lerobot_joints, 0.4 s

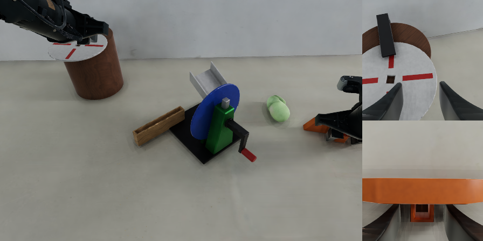R joints -11 110 -52 6 16 -5, 375 -370 17, 34 -7 -94, -20 -98 0, 44. L joints -12 101 -74 13 17 -14, 498 201 204, 75 -11 -65, -15 -99 -1, 37. Camera 8 -15 451, 69 2 -72, 1 -100 -1
{"right_j1.pos": -11.4, "right_j2.pos": 109.9, "right_j3.pos": -52.5, "right_j4.pos": 5.8, "right_j5.pos": 15.9, "right_j6.pos": -5.5, "right_grip.pos": 44, "left_j1.pos": -12.2, "left_j2.pos": 101.4, "left_j3.pos": -73.7, "left_j4.pos": 12.9, "left_j5.pos": 16.8, "left_j6.pos": -14.0, "left_grip.pos": 37}

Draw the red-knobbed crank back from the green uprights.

{"right_j1.pos": -11.5, "right_j2.pos": 108.0, "right_j3.pos": -52.1, "right_j4.pos": 5.3, "right_j5.pos": 17.5, "right_j6.pos": -5.0, "right_grip.pos": 44, "left_j1.pos": -17.8, "left_j2.pos": 98.3, "left_j3.pos": -64.8, "left_j4.pos": 14.9, "left_j5.pos": 7.8, "left_j6.pos": -13.8, "left_grip.pos": 36}
